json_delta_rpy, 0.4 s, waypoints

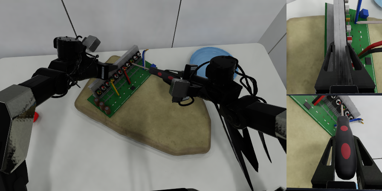R 393 -95 155, 63 69 -35, 65 -22 72, 26. L 481 80 106, 48 -71 -52, -64 -68 35, 16. Camera 62 6 646, 48 -4 -88, -7 -100 0

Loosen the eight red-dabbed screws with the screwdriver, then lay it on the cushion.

{"right": {"position": {"x": -17.1, "y": 13.3, "z": -2.0}, "rotation": {"roll": 3.5, "pitch": 4.6, "yaw": -1.8}, "grip": 0.00}, "left": {"position": {"x": 0.1, "y": 2.0, "z": -1.8}, "rotation": {"roll": 0.4, "pitch": 1.6, "yaw": -0.1}, "grip": 0.00}}
